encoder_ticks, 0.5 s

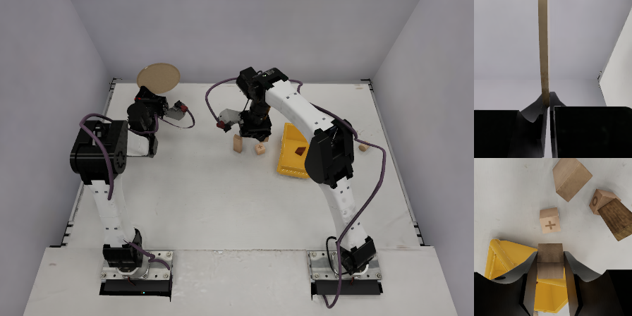R joints 31 136 130 -78 -8 -66, 403 -66 113, -2 18 -98, 98 22 2, 30. L joints 0 123 57 67 2 94, 562 340 159, 100 -1 -2, -2 0 -100, 5. Camera -115 15 870, 49 0 -87, 0 -100 0
2402,3596,3523,1159,1955,1297,30,2049,3448,2692,2811,2066,3120,5

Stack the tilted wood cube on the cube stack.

2407,3627,3495,1198,1956,1285,18,2049,3448,2692,2811,2066,3120,0
